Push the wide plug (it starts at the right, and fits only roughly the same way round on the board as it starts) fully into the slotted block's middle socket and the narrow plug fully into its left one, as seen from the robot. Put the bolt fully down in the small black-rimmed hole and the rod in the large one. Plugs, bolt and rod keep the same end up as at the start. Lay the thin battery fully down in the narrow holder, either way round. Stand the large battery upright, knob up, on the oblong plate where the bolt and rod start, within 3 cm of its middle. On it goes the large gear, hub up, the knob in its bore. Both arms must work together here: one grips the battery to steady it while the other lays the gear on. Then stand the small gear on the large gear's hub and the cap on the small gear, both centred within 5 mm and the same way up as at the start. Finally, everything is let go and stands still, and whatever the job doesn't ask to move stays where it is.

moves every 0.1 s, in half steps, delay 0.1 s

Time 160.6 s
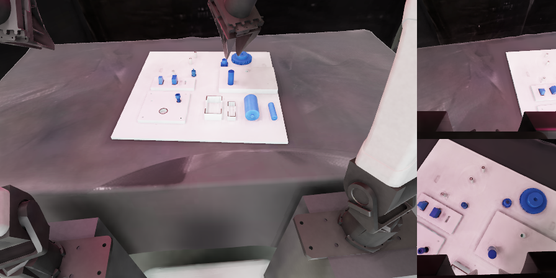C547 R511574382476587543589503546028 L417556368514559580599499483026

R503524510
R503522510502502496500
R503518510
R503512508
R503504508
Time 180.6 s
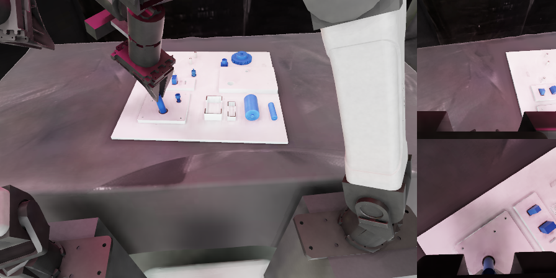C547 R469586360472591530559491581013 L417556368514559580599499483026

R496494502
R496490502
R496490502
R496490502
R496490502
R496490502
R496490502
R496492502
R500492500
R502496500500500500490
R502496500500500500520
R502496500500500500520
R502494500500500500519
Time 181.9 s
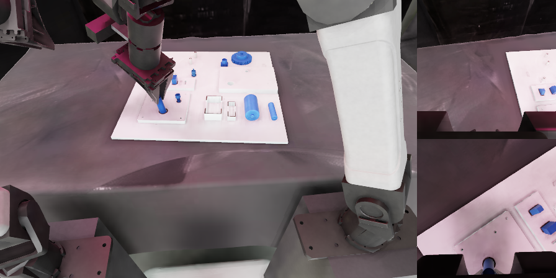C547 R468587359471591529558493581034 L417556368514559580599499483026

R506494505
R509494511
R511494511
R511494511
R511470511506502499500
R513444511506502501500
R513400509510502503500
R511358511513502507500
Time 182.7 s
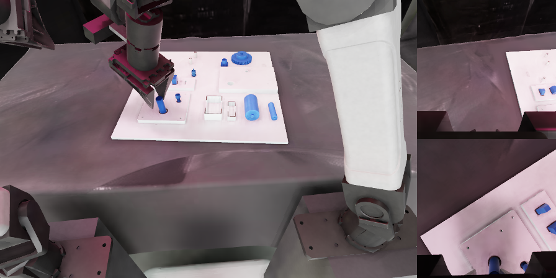C547 R468586358471592527558494582033 L417556368514559580599499483026

R529346511515510512500
R552348505515516512500
R586390501513528507500
R604430503512536505500
R606466509508538503500
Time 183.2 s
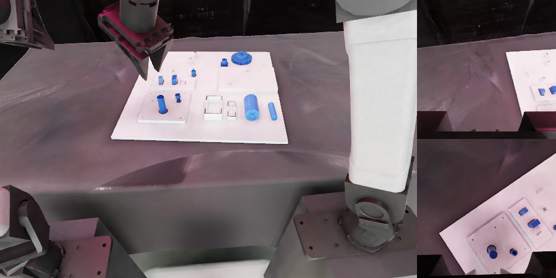C547 R470567357465588532562496579033 L417556368514559580599499483026

R611488515508542499500
R606490521512544501500
R594482522516540504500
R592472525519542508500
R589468531523544512500
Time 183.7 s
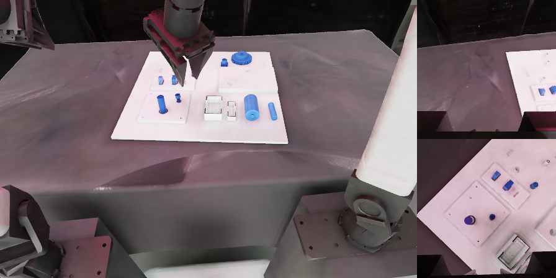C547 R490570353476591534578497563033 L417556368514559580599499483026

R584474529521542510500
R589478529519544508500
R592480527519544508500
R588482525519540506500
R592482523520542504500
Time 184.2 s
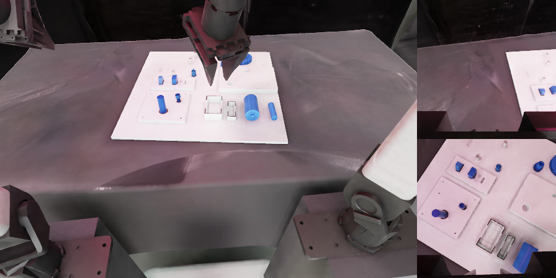C547 R504571353481590540589500545033 L417556368514559580599499483026

R592482523519542506500
R588484523520540504500
R594486522518542504500
R596488520518542502500
R591490517518538502500
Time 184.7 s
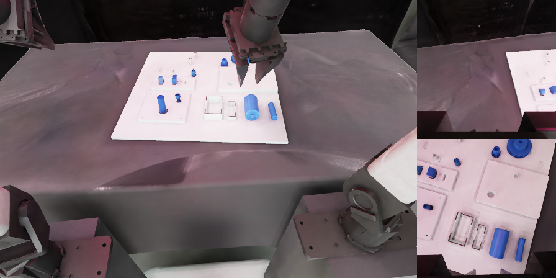C547 R521572353488589545598502521033 L417556368514559580599499483026

R583500518516538500500
R574510522516536500500
R556506522516528500500
R542514524514520497500
R527512531517512496500
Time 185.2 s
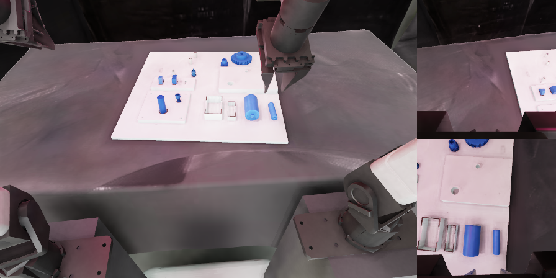C547 R531577352495589545600503505033 L417556368514559580599499483026

R523518532517508496500
R525516531515508495500
R523516530513508493500
R521514530511506493500
R519514528511506493500
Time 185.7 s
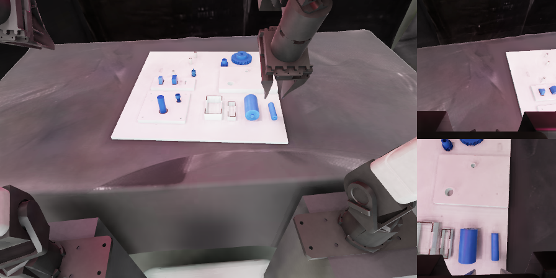C547 R531581354495589546600504503033 L417556368514559580599499483026

R520512524511506493500
R522512522509506493500
R522512524509506493500
R522510522509506493500
R522506520511506493500
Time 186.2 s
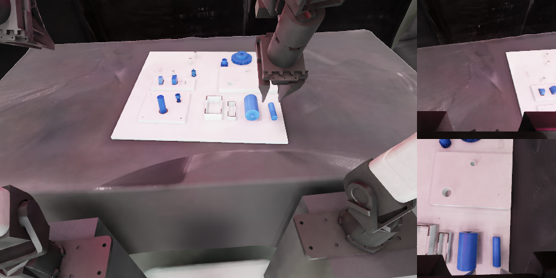C547 R531585355496589545600503503033 L417556368514559580599499483026

R522500518511504493500
R522496518511506493500
R522494518511506493500
R522496518511506493500
R522494518511506493500
R524496517511506493500
R524496517511506493500
R524496517509506493500
R524494517509506493500
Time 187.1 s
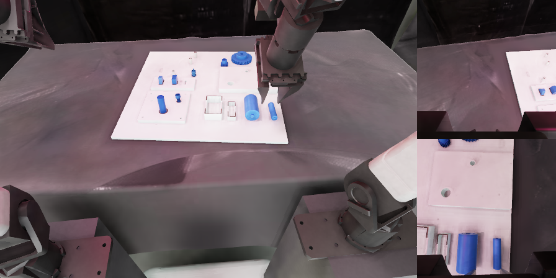C547 R531586355496589546600504503033 L417556368514559580599499483026

R522494516511504493500
R522494516509504493500
R522494516511506493500
R530508521509508493500
R536522526509508493500
R539532528509510493500
R538532526509510493500
R531518527513506493500
R525508529513504495500
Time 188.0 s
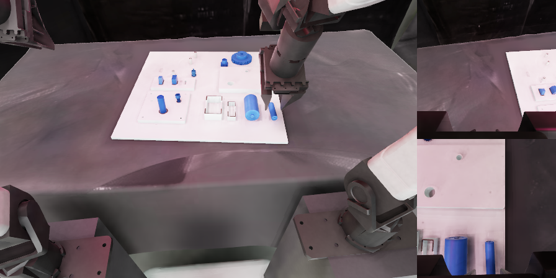C547 R534592356498590544600503498033 L417556368514559580599499483026

R521504526513502495500
R520504522513502493500
R520506518511502493500
R520508516509502493500
R520508518509502493500
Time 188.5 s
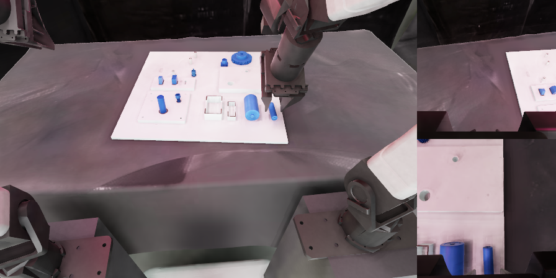C547 R534594357498589546600503498033 L417556368514559580599499483026

R514506516509500493500
R509504513509498493500
R505502511511496493500
R505502511511496493500
R509500509509496493500
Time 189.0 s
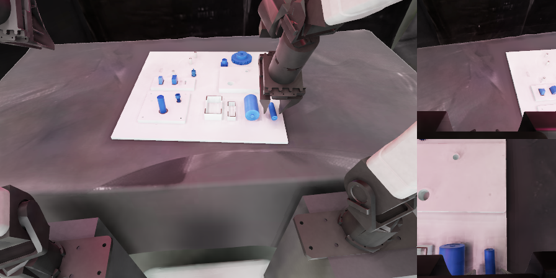C547 R533595357498589546600503499033 L417556368514559580599499483026

R515496514509498493500
R517496514509500493500
R517496514509500493500
R517496514509500495500
R517496514509500495500
R517496514509500493500
R517496514509500493500
R517496514509500493500
R517496514509500495500
R517496514509500493500
R517496514509500493500
R517496514509500493500
R517496514509502495500
R518496516509502495500
R519496514509502495500
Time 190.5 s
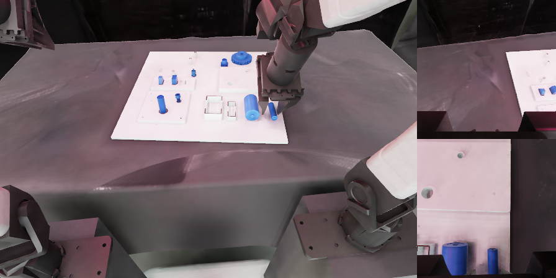C547 R533596357497588547600503501033 L417556368514559580599499483026

R517496512509502495500
R517496510507502495500
R517496510507502495500
R517494512507502495500
R517494510507502495500
R517494512507504495500
R517494510507504495500
R517494510507504495500
R517494510507504495500
R517494510507504495500
R517494512507504495500
R517494510507504495500
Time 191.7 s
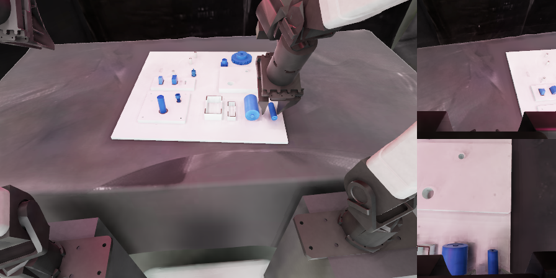C547 R533596358497588547600503501033 L417556368514559580599499483026

R513494507507502495500
R509494507504502496500
R509494507
R507494507
R507494507
R507494507
R507494507
R508494505
R508494505
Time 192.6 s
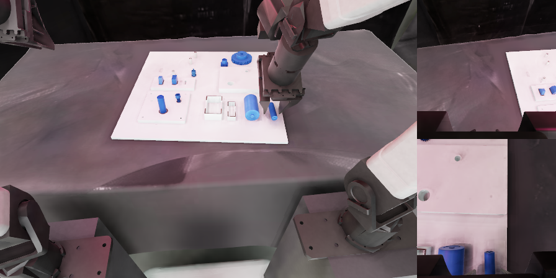C547 R534596358499588548600502500033 L417556368514559580599499483026

R506494505
R504494504
R504494504
R504494504
R504494504
R504494504
R504494504
R502494504
R500494502
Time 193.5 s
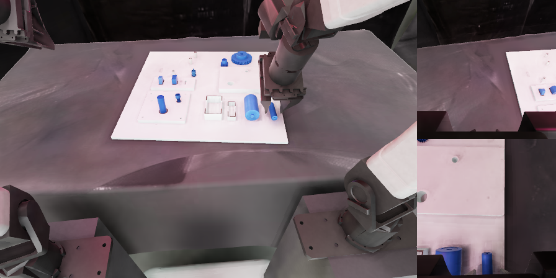C547 R535596359500588548600501500033 L417556368514559580599499483026

R500496502
R500496502
R500496502
R500496500
R500496500
R498496500
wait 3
R498498500502500500468
R498502500502500500468
R498502500502500500482
R498504498500498500490
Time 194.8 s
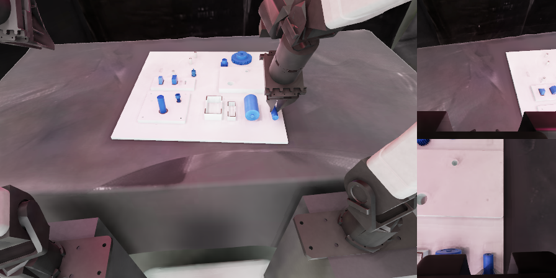C547 R535595359500587550600500499011 L417556368514559580599499483026

R498504498500498500490
R498502498500498500490
R498504496
R498504496
R498504496
R498504496
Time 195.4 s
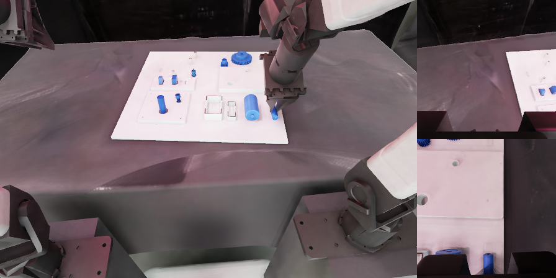C547 R535595360500586551600501500011 L417556368514559580599499483026

R498504496
R498504496
R500502496
R500504496
R500504496
R500476496
R502450496500500500490
R502406496504500502490
R500366500506500503490
R472376501500502502490
R448412493490504499490
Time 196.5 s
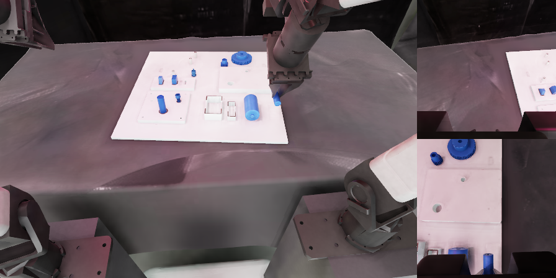C547 R534582361498583556600503500011 L417556368514559580599499483026

R440458476478506496490
R435502469468510495490
R437520471467516493490
R432522479469518493490
R441532486474516495490
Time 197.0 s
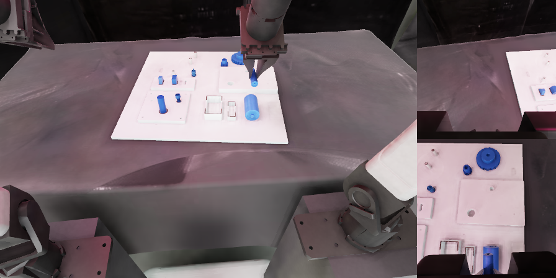C547 R519574362497587550600503501011 L417556368514559580599499483026

R457538492482514496490
R477538492486514497490
R486536495490510497490
R490534499494508497490
R494536501496506498490
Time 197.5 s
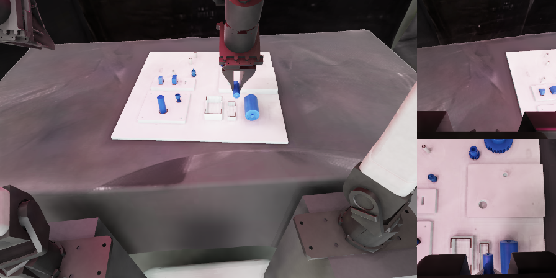C547 R512581360500590543600501496011 L417556368514559580599499483026

R494540501496506498490
R494534501496504500490
R492526503
R490522503
R492522503
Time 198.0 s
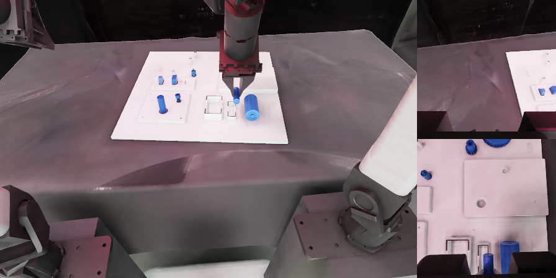C547 R512584360501591543600501495011 L417556368514559580599499483026

R492524501
R494526499
R494526499
R494526499
R494526499
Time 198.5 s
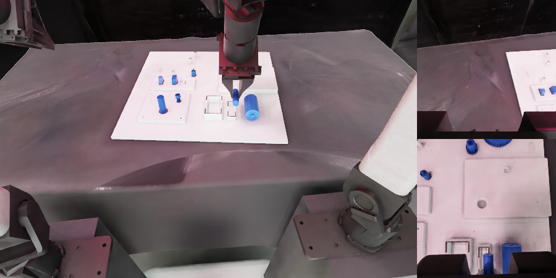C547 R512586361501590543600501495011 L417556368514559580599499483026

R494524499
R494520499
R494518499
R494516499
R494516497
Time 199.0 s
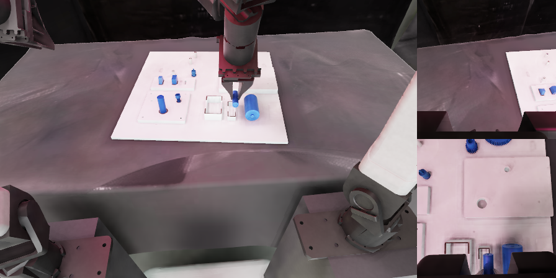C547 R512587361501590543600501495011 L417556368514559580599499483026

R494516497496504498490
R494516497496504498490
R494516497496504498490
R494516497494504499490
R496516498494504499490
R496512498
R496508500
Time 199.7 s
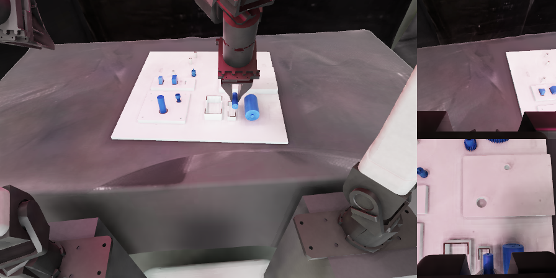C547 R512588361502591542600500495011 L417556368514559580599499483026

R496506500
R496506500
R496506500
R496506500
R496506500
R496506500
R496502500
R496498502
R496498502
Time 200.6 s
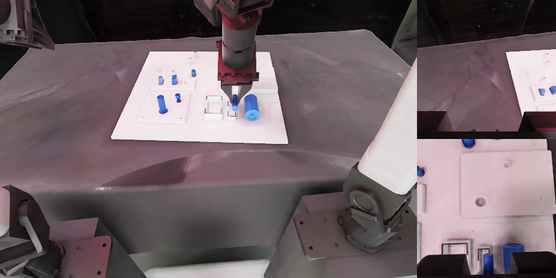C547 R512589360503591541600500494011 L417556368514559580599499483026

R496498500
R496498500
R496498502
R496498500
R496498500
R496498502
R496498502
R492504499
R488510497
R488508497
R488510497
R492512497500498500490
R494514497
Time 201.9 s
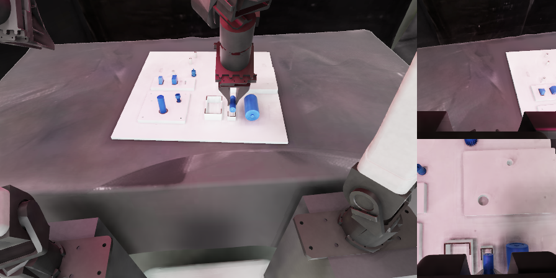C547 R511590360502591541600500493011 L417556368514559580599499483026

R496516496
R498516498
R498516498
R500514500
R502514500
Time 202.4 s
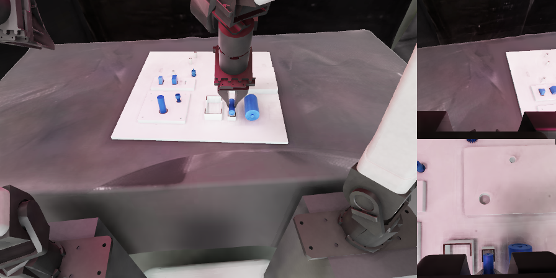C547 R510592360502591541600500494011 L417556368514559580599499483026

R502512500
R502508500
R502508500
R502508500
R502508498
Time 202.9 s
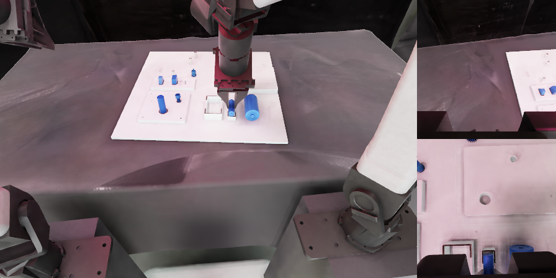C547 R510593360502591541600501494011 L417556368514559580599499483026

R502508498
R502508498
R502506498
R502506498
R502506498
R502506498
R502506498
R502506498
R502506498
R502504498
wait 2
